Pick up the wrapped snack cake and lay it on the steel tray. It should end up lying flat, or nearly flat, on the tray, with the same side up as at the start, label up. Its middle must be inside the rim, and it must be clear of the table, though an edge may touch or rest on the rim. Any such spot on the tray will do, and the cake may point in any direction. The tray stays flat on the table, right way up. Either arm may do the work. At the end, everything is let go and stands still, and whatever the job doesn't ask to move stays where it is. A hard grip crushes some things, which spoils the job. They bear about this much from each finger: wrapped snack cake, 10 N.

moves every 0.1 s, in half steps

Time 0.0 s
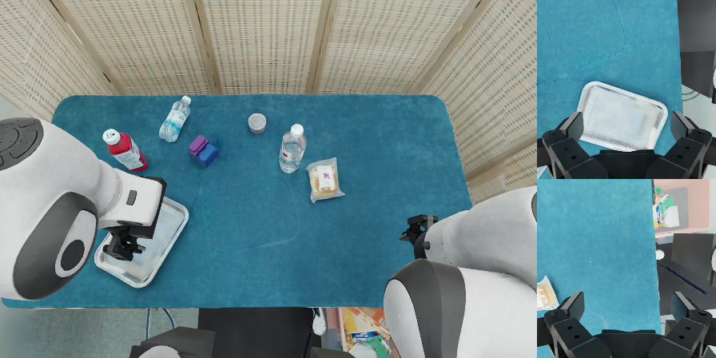C569 R565644263500600498489498401085e549559147 L439644280502600498489498401085e425558164

R493514524500514500500 L474500499
R484528549500526500500 L446500500
R475544571500538500500 L424500499
R468558587496544502500 L410500496
R472556577494536504500 L424500495
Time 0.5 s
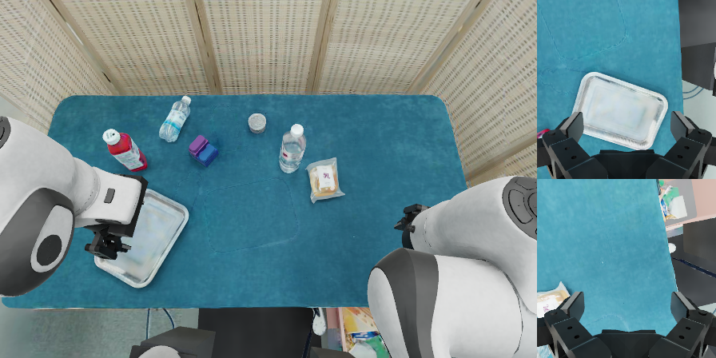C569 R562646269502600502475502403085e548557151 L432644280503600498489498401085e425558164

R476556581494538504500 L428500493
R478556585494540504500 L426498493
R481546573496536504500 L436498493
R476548577496538504500 L430498493
R472552583496540506500 L426498493
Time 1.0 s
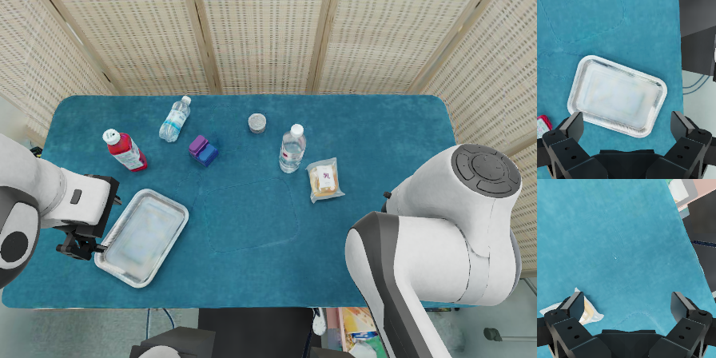C569 R558655282502600501453501412085e549552169 L420644280503600498490498401085e426559164

R475544573496536506500 L436498493
R474550577496538506500 L430498493
R474556583496542506500 L426498495
R477550573498536504500 L436500495
R474556577498536504500 L430502497
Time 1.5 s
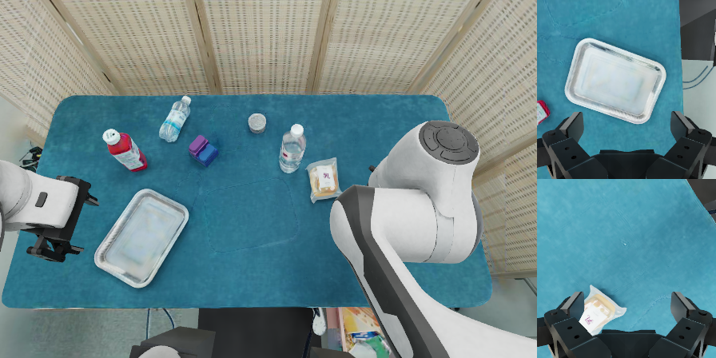C569 R555661293501600501436501423085e550551183 L410644279503600499490499401085e426559163

R474560579496540504500 L424502497
R481554569496534502500 L434504499
R483560573496536502500 L428506501
R484566579498538500500 L422506500
R487558567498534498500 L432508503496502504500
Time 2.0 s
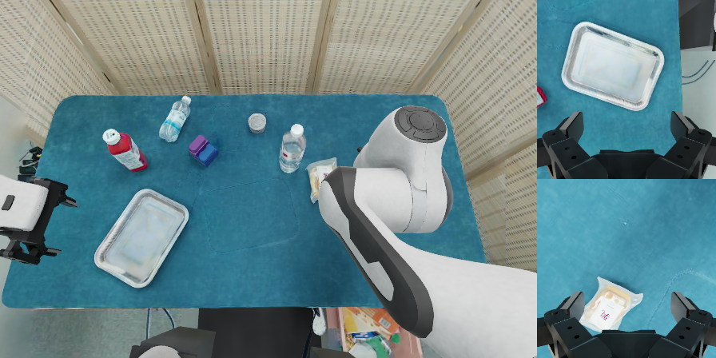C569 R550670305499600501419500441085e552553199 L398643278503600499489500401085e425558164

R485566571498536498500 L426508503
R483570573498538500500 L422508502
R485562565498532500500 L430508503
R483570567498534500500 L424508503
R479576569498538500500 L420508502
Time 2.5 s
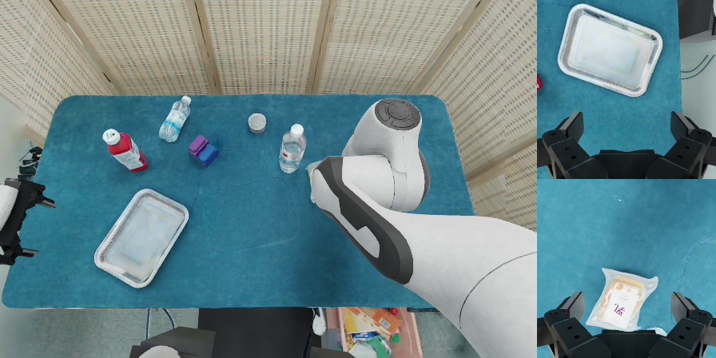C569 R548678314499600501409499458085e555556211 L388643278503600499490500401085e425557167

R481568561498532498500 L430508503496502504500
R481572561498532498500 L448508504496502504500
R485572559498532498500 L466508504496502504500
R489570558498532498500 L478506505496502504500
R494556546498524498500 L484506503496502504500
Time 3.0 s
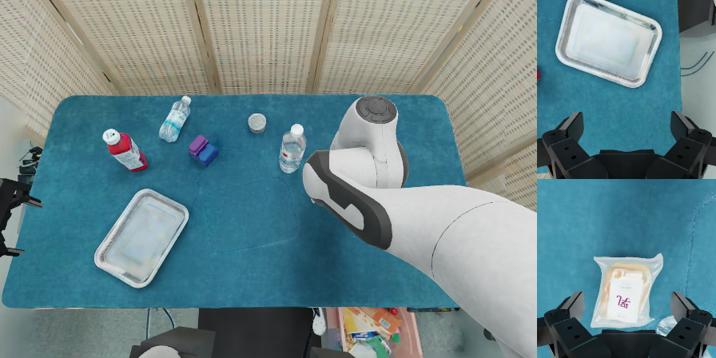C569 R544689324499600500402499479085e556562224 L381643278504600499490499401085e424556170

R496552540498520498500 L484506501
R496546534500518498500 L486506501
R497542532500518496500 L486506501
R497540528500516496500 L490506502
R497538526500514496500 L492504500
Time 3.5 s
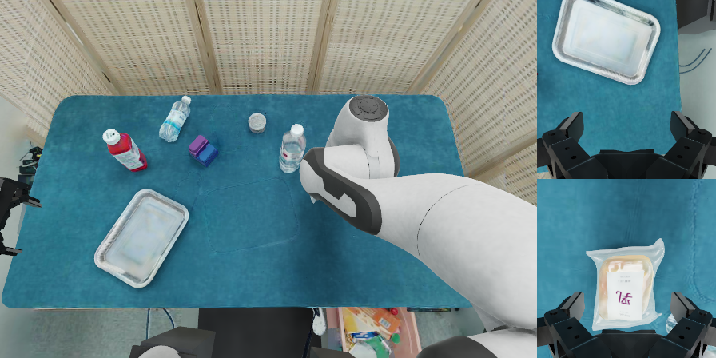C569 R543694328498600500401498490085e556566230 L380644279502600497489497401085e424555172

R499536526500512496500 L496502500
R499534524500510496500
R499534524500510496500
R499532522500510498500
R501528518500508498500
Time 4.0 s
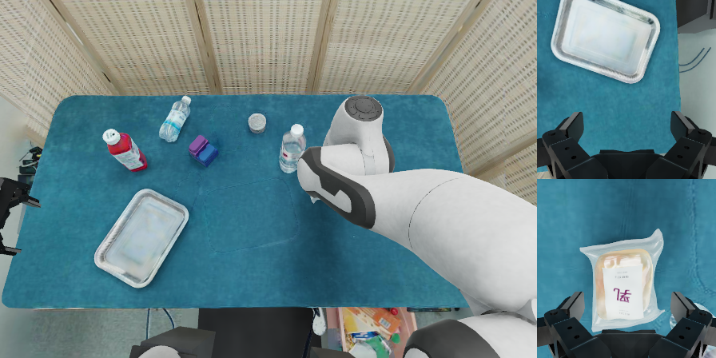C569 R542697330499600500400499495085e555568233 L379644279502600497489497401085e424555173

R501524514
R503520512
R501518512
R502518510
R502516510
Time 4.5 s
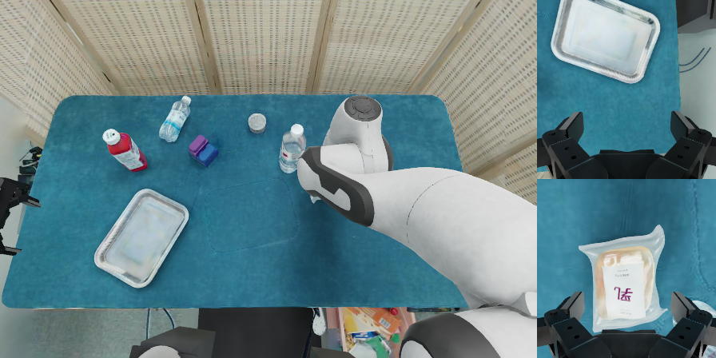C569 R542699331499600500400499497085e555569234 L379644279502600497489497401085e424555173

R500514508
R500508504
hold
hold
R502494498
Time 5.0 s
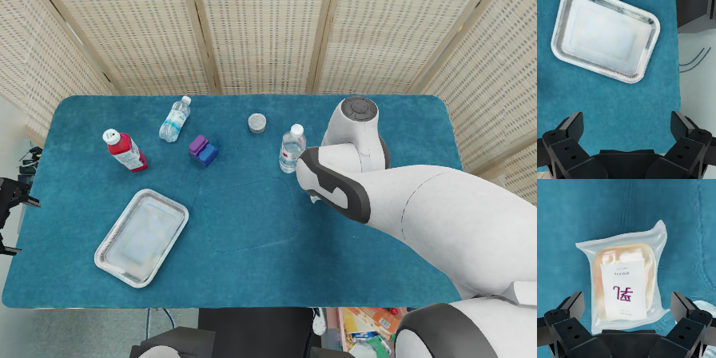C569 R542700332499600500400499497085e555571236 L379644279502600497489497401085e424555173

R502494498
R502494496
R502496496
R500496496
R500496496
R500496496
R500496496
R500496496
R502512494
R504526492
R504540492
R504550494
R500554496
R498550500
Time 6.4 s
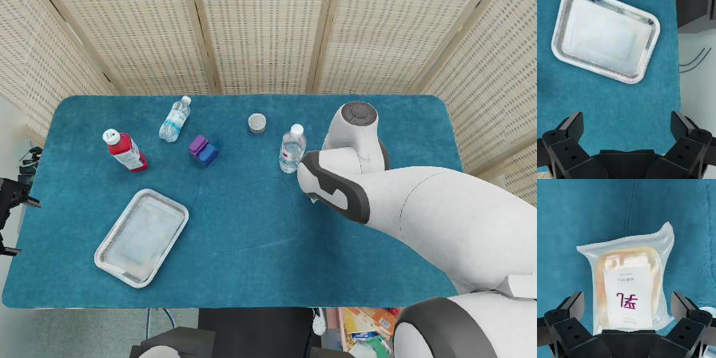C569 R543704331500600500400500497085e555572237 L379644279502600497489497401085e424555172

R498544500
R498538502
R498536502
R498534504
R498536504
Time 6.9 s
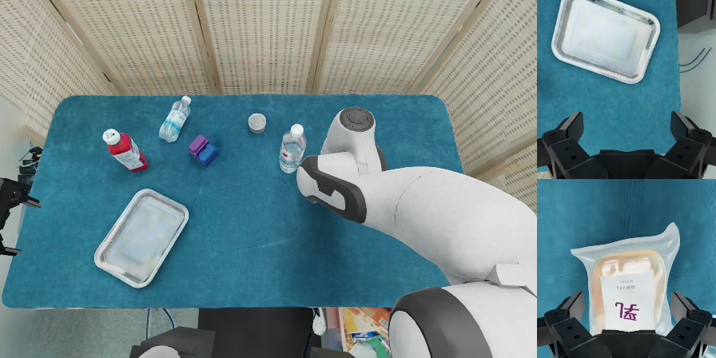C569 R543709331500600500400500497085e555574239 L379644279502600497489498401085e424555172

R498532504
R498526504
R498522504
R498518504
R498516506
R498516506
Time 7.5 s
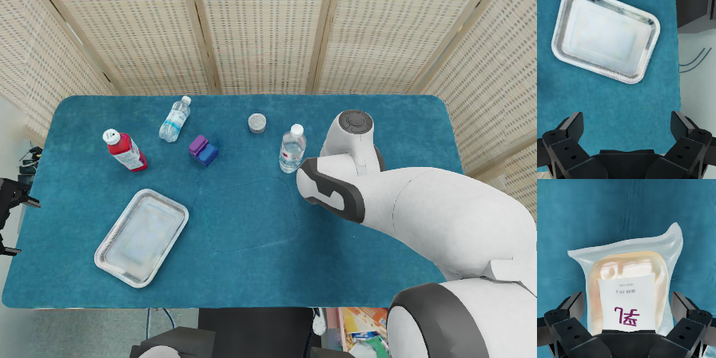C569 R543710331500600500400500497085e555575240 L379644279502600497489498401085e424555172

R498516504
R498512504
R498508504
R500502504
R500496506
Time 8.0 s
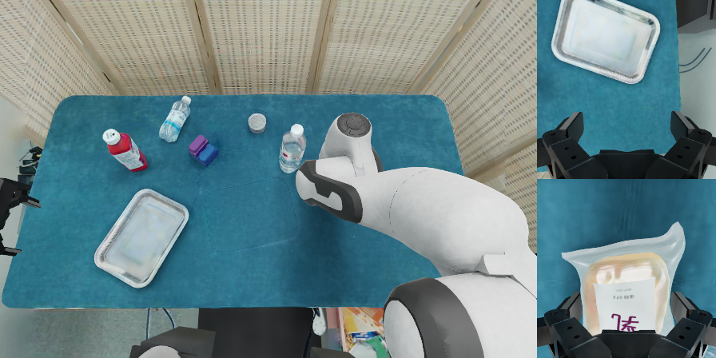C569 R543713330500600500400500497085e555576241 L379644279502600497489498401085e424555172

R500494506
R500496502
hold
hold
hold
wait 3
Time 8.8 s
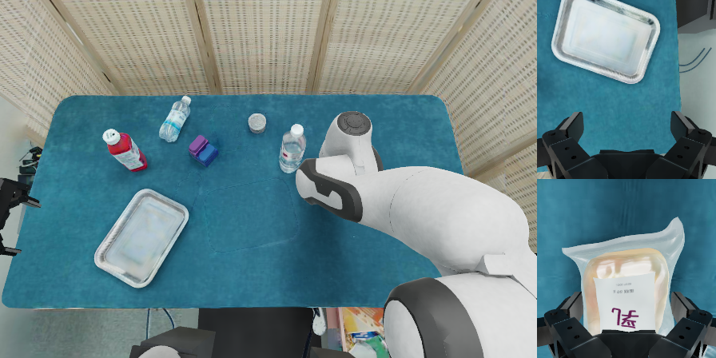C569 R542712331500600501400500497085e555576241 L379644279502600497489498401085e424555172

hold
hold
hold
hold
R500500500500498500483
R500500500500498500483
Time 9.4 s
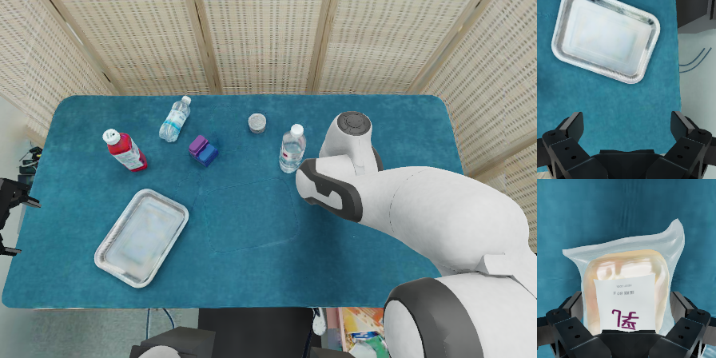C569 R543712331500600500400500497076e555576241 L379644279502600497489498401085e424555172

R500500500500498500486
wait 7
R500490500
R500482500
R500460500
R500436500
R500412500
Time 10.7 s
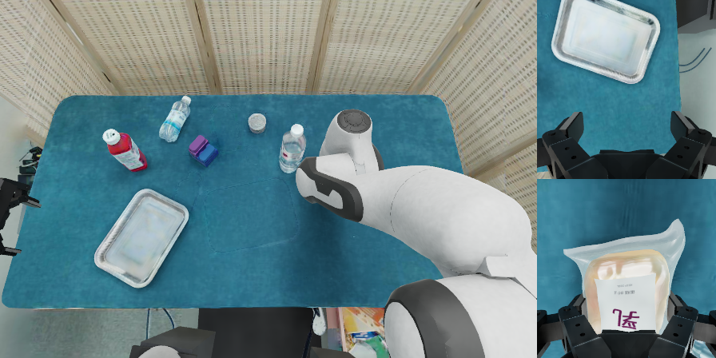C569 R543710331500600500400500497069e555575240 L379644279502600497489498401085e424555172

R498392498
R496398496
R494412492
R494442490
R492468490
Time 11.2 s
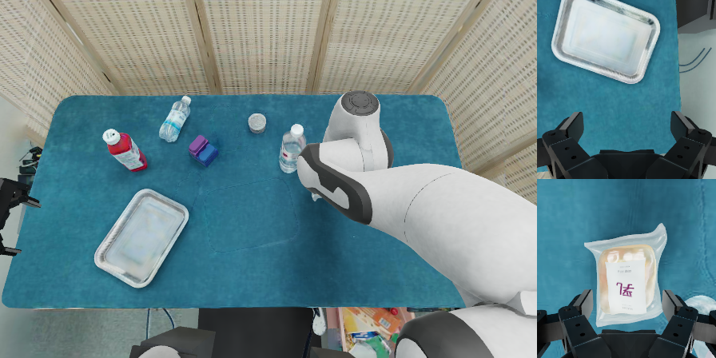C569 R544696333502600501400502496069e554570234 L379644279502600497489498401085e424555172

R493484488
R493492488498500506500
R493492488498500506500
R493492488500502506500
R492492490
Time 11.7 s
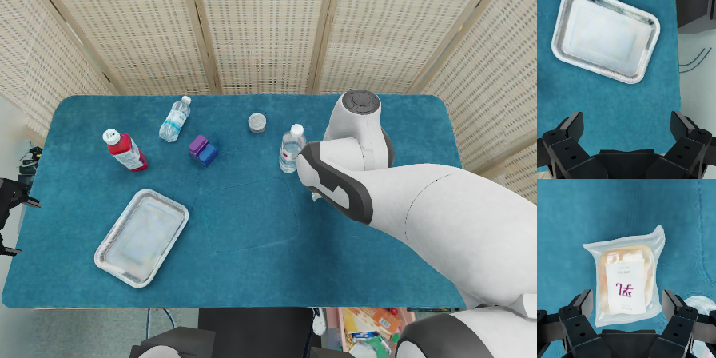C569 R543696332501600500400501496069e554569234 L379644279502600497489498401085e424555172

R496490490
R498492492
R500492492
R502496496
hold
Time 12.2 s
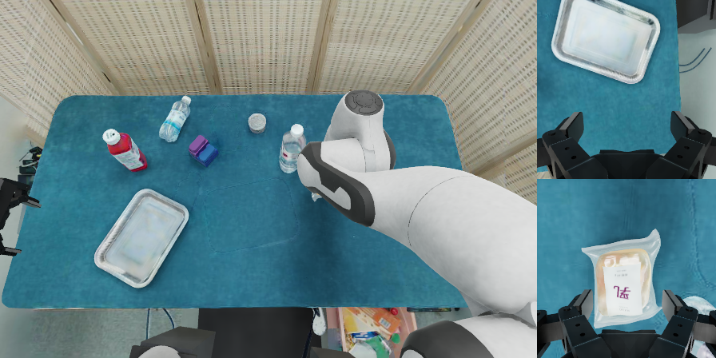C569 R543694331500600500400500497069e555568233 L379644279502600497489498401085e424555172

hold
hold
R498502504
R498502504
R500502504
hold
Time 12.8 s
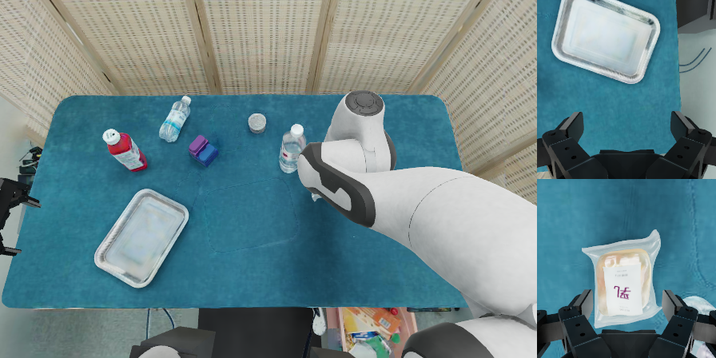C569 R543694331500600501400500497069e555568232 L379644279502600497489498401085e424555172

hold
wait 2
R502512504498500500516
R502520506498500500516
R504528508500500500515
R505536512
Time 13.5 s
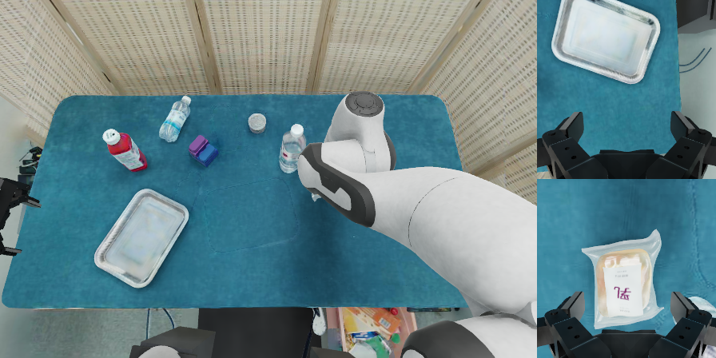C569 R543695331500600501400500497085e555568233 L379644279502600497489498401085e424555172

R505542514
R507544514
R507544514
R507544514
R505548514
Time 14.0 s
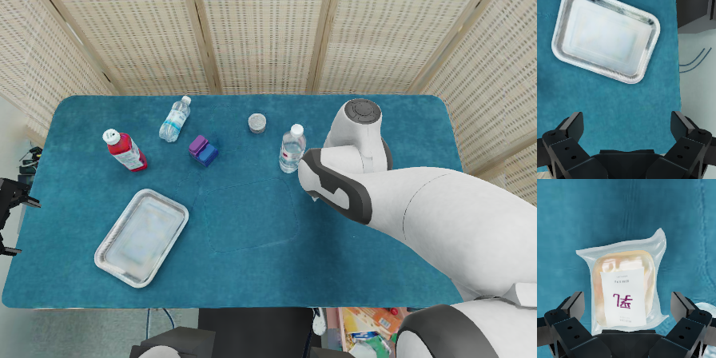C569 R543701331499600501400499497085e555571236 L379644279502600497489498401085e424555172

R505548514
R505546514
R505538516
R505532516
R505528518
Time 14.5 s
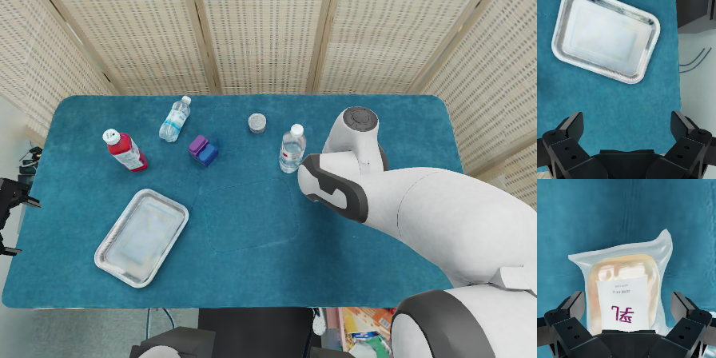C569 R543708331498600501400498498085e556573239 L379644279502600497489498401085e424555172

R505528518
R505528518
R505530518
R505526518
R505522518
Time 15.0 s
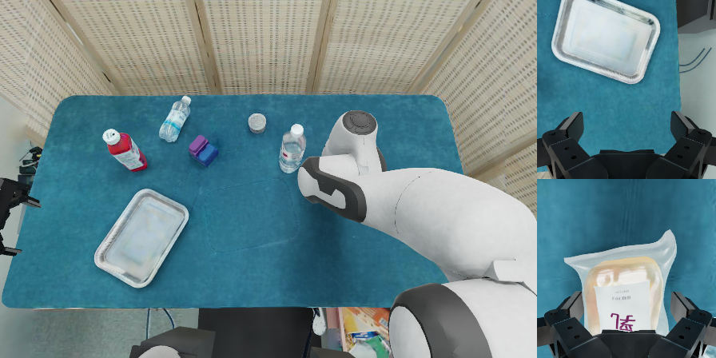C569 R543710330498600500400498498085e556575240 L379644279502600497489498401085e424555172

R505516520500498494500
R505512520500498494500
R505510520500498494500
R505510520500496494500
R503510518
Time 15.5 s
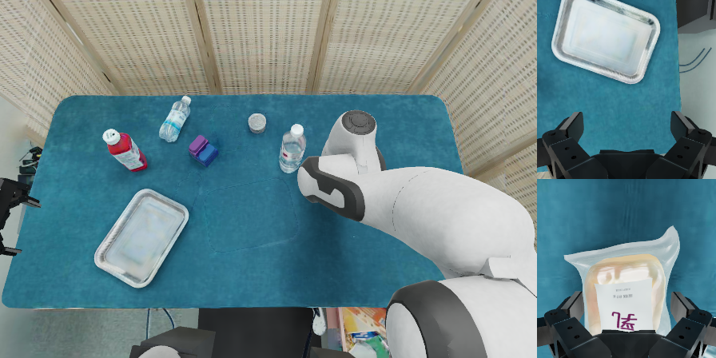C569 R543711332498600501400498498085e555576241 L379644279502600497489498401085e424555172

R501510514
R502506506
R504502502
R504498496
R502494496
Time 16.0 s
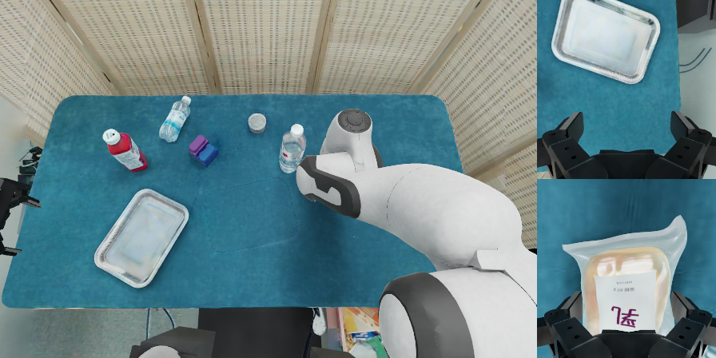C569 R544713334500600501400500496085e555578243 L379644279502600497489498401085e424555172

R500494496
R500494496
R500494496
R500496496
R500496496
R498496496
R498496496
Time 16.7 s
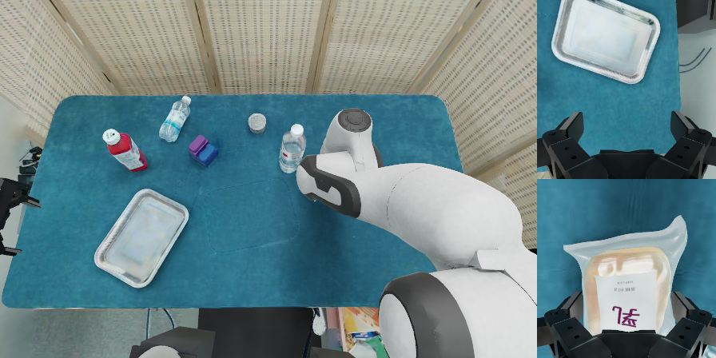C569 R544713333500600500400500496085e555578243 L379644279502600497489498401085e424555172

R498496496500502500484
R498496496500502500484
R498496496500500500486
R498496496
R498498496
R498498496
R498498496
R498498496
R500498496
R500498496
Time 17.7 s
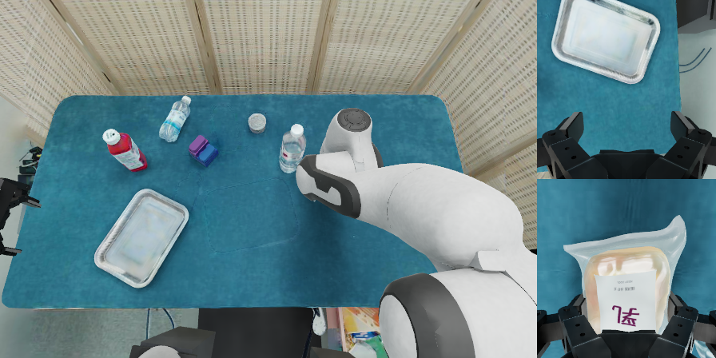C569 R543712333500600500400500497069e555577242 L379644279502600497489498401085e424555172

R502490496
R502482498
R502460500
R500442500
R500424500
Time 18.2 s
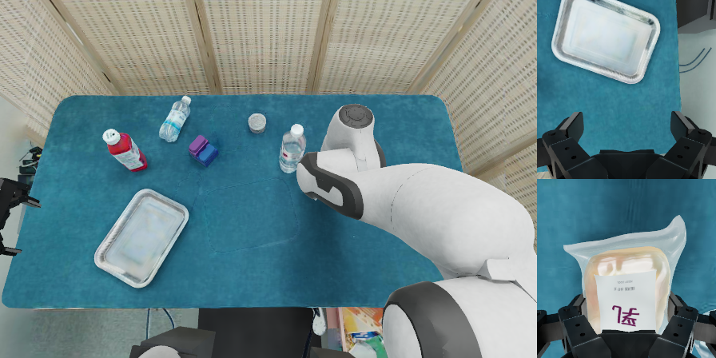C569 R544707333501600500400501497069e554575240 L379644279502600497489498401085e424555172

R498414498
R498424496
R498440496
R498468496
R496490496498502506500
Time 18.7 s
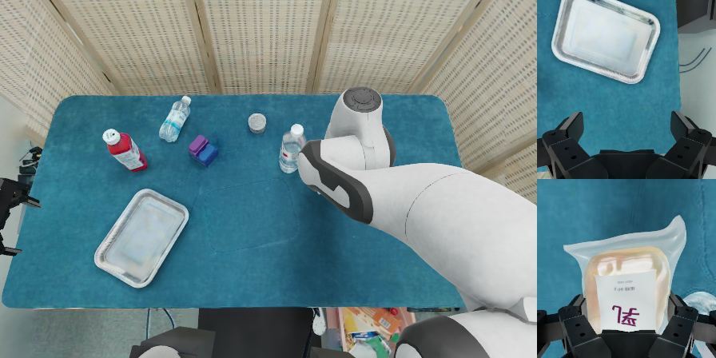C569 R544694333503600501400503496069e554569233 L379644279502600497489498401085e424555172

R494504498498502506500
R494508500498502508500
R494508502500502508500
R494506504500502508500
R496506504500500506500
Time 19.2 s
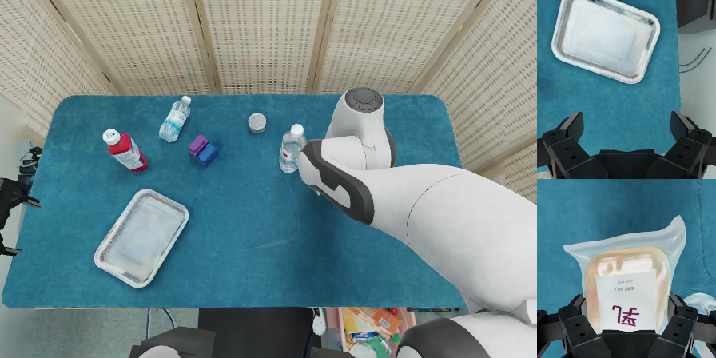C569 R544694332502600500400502498069e554569233 L379644279502600497489498401085e424555172

R496504506
R498504506
R498506506
R498506506
R498506506
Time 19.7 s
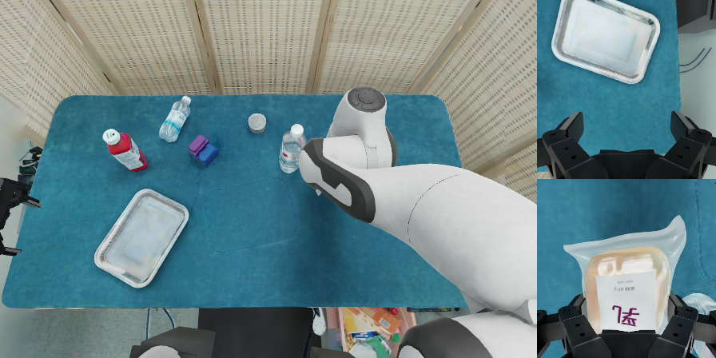C569 R544694332500600500400500497069e554569233 L379644279502600497489498401085e424555172

R498504506
R500504506
R500502506
R500502506
R500500506
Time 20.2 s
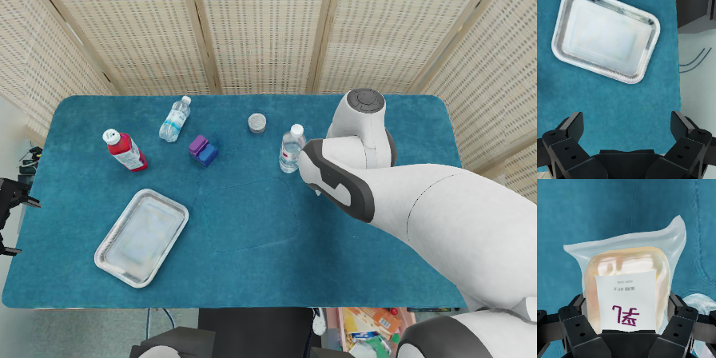C569 R544695332500600500400500497069e554569233 L379644279502600497489498401085e424555172

R502500504
R502498504
R502498504
hold
hold
hold
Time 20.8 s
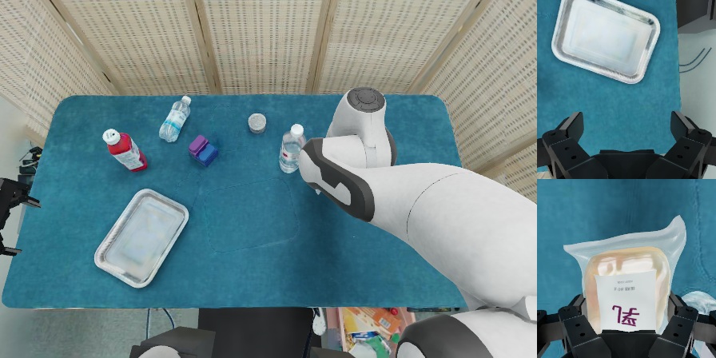C569 R544695333500600501400500497069e554569234 L379644279502600497489498401085e424555172

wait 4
R497494470500494500500
R495490440500488500500
R495490436500490500500
R486482413500488500500
R479474399502486500500
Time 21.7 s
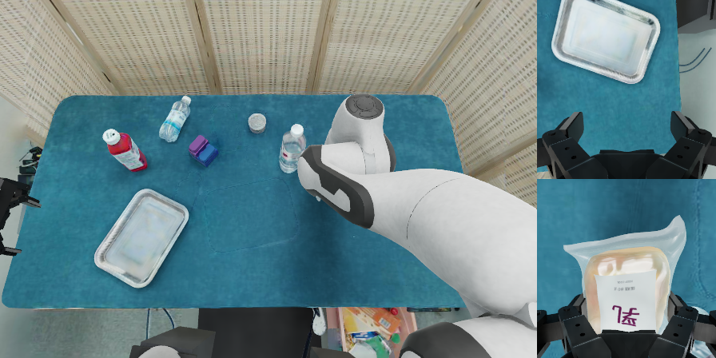C569 R543696328500600499400500491069e554567231 L379644279502600497489498401085e424555172

R471468385502482500500
R477468399504486500500
R469468398504486500500
R463470400504484498500
R453474396504482498500
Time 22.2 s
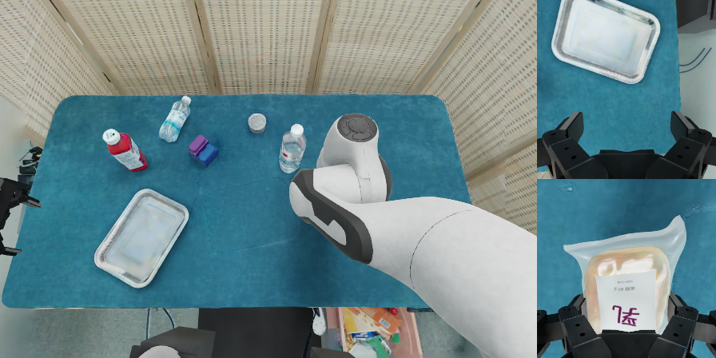C569 R537693315499600499402499481069e553562223 L379644279502600497489498401085e424555172

R460478412504486498500
R450478416504486500500
R444480419504484500500
R434480419504482500500
R445482429504486498500
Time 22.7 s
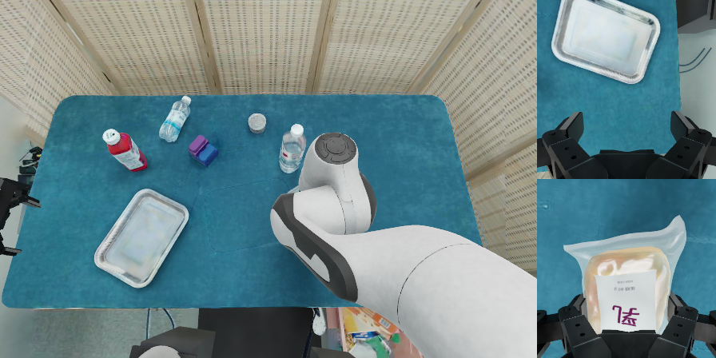C569 R525691303499600498405499470069e550558215 L379644279502600497489498401085e424555172

R441482435504486498500
R437484439504486498500
R427484441504484498500
R440486447504488498500
R436488451504490498500
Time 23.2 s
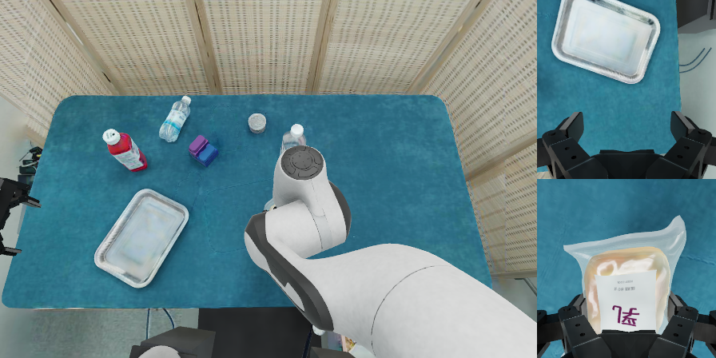C569 R512690297499600498409499459069e547556211 L379644279502600497489498401085e424555172

R434488455504490498500
R424488454504488498500
R438488461504492498500
R433488469504492498500
R429488477504492498500
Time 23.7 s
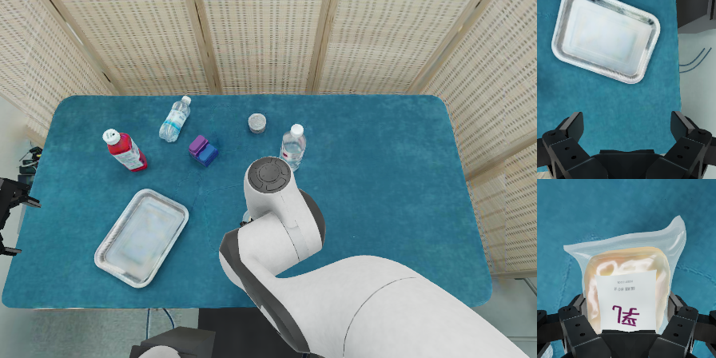C569 R497689291499600499414498449069e544556210 L379644279502600497489498401085e424555172

R419490480504488498500
R433494485502492496500
R427500487502490496500
R424506491500490494500
R414508494500486494500
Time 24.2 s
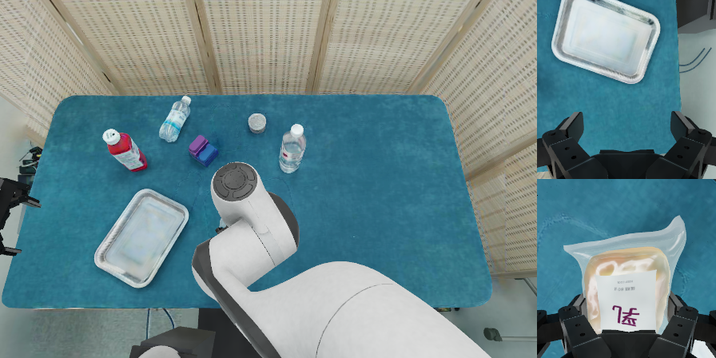C569 R483687289497600500419498441069e541557211 L379644279502600497489498401085e424555172

R430510497500490494500
R426510499500490494500
R424510499500488494500
R416510498502486494500
R430508499502490494500
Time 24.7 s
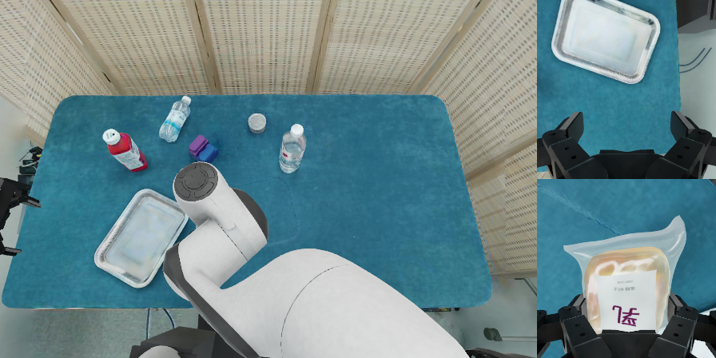C569 R467687288497600499425497433069e536560216 L379644279502600497489498401085e424555172

R426508499502490494500
R424508499502488492500
R414508500502486492500
R428508501502490494500
R424508501502490494500
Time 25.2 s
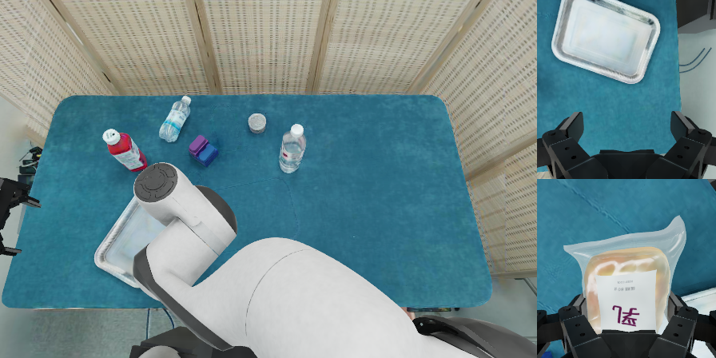C569 R453687287497600499432497426069e531565222 L379644279502600497489498401085e424555172

R422508500502488494500
R412506502504486494500
R426506501504490494500
R422508500504488494500
R420508500504488494500
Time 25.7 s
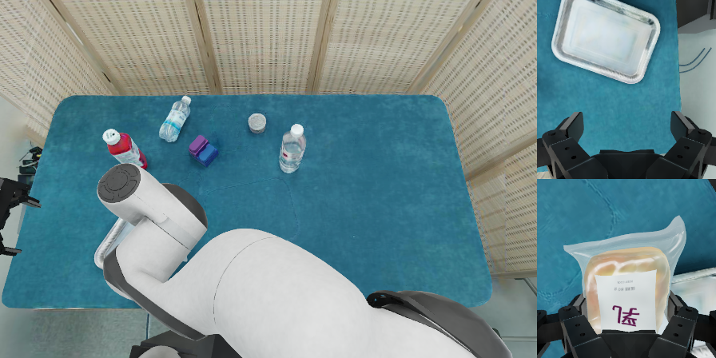C569 R438688287497600498440497420069e525570226 L379644279502600497489498401085e424555172

R410508502504486494500
R426506503504488494500
R422514504504488494500
R418522504504488494500
R410526506504488494500
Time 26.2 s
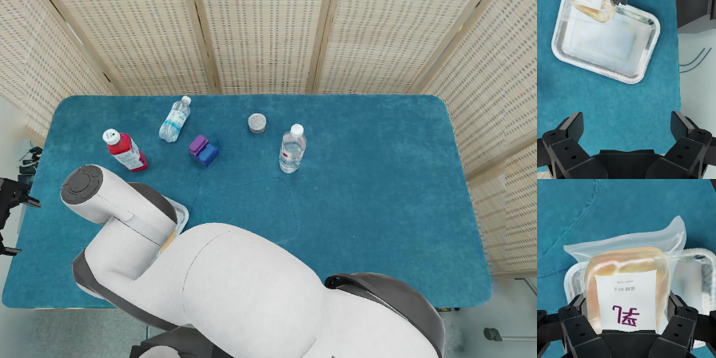C569 R424689286498600498447497416069e517577230 L379644279502600497489498401085e424555172

R426524505506490494500
R432540507506494494500
R438556509506498494500
R443564511506500494500
R451558512508502494500
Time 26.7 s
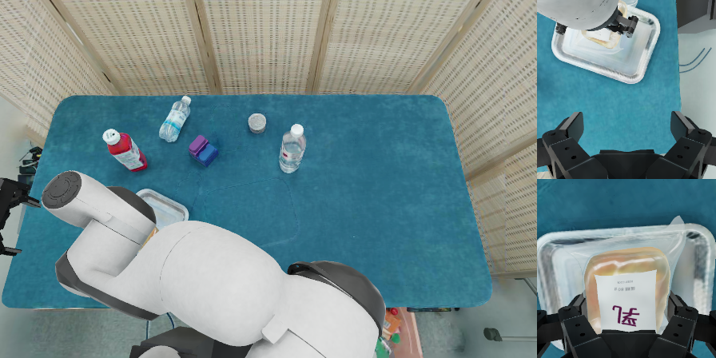C569 R413696285497600496450496413069e510587234 L379644279502600497489498401085e424555172

R463554510508502494500
R478546509508504494500
R486538509508504494500
R490532510510504496500
R490526510510504496500
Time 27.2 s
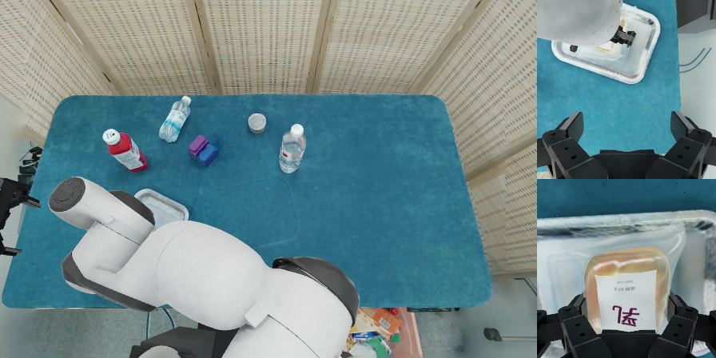C569 R409706286499600495451495413069e505595236 L379644279502600497489498401085e424555172

R490522508510504496500
R488518507510504496500
R488518507512504499500
R488518507512502499500
R490516508512502499500
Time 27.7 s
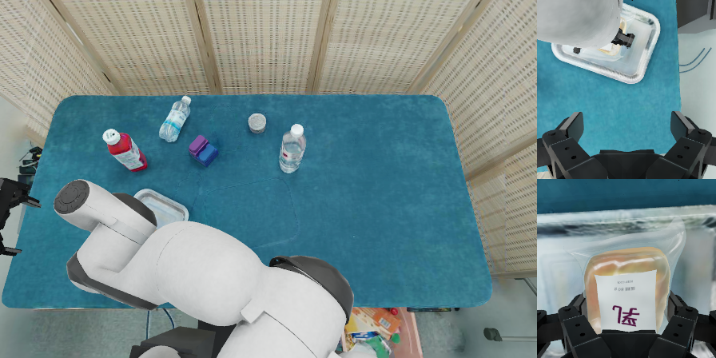C569 R408710286499600495451495413069e504597236 L379644279502600497489498401085e424555172

R490510506510502496500
R490504506510504496500
R490500508510504496500
R492498508510504496500
R494498506510504496500
